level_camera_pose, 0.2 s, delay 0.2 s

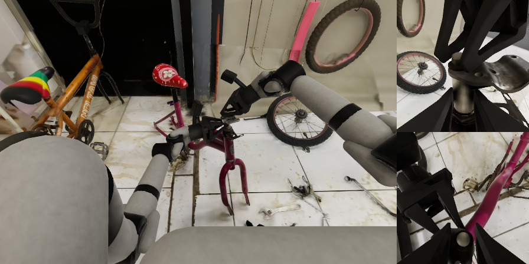R 79 454 530, -69 72 13, 38 20 91, 26. L 78 497 511, 95 -5 31, 29 -27 -92, 21. Base. Camera 923, -2 73 69, 100 3 0
R520614382431572513538520591026 L520624378595495531529473408021 B500500500

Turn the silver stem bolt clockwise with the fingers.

R521613382429570503526523594000 L520624378595495531529473408015
